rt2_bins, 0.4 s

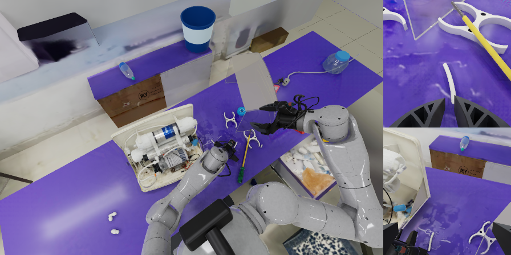R 257 -421 354, 76 30 -58, 35 -94 -3, 89. L 276 -368 43, 15 -69 -71, -97 -23 1, 18. Camera 82 29 1018, 39 -25 -89, -55 -84 0

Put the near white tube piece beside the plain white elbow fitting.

0 128 128 128 128 128 128 2 131 112 110 129 127 132 201
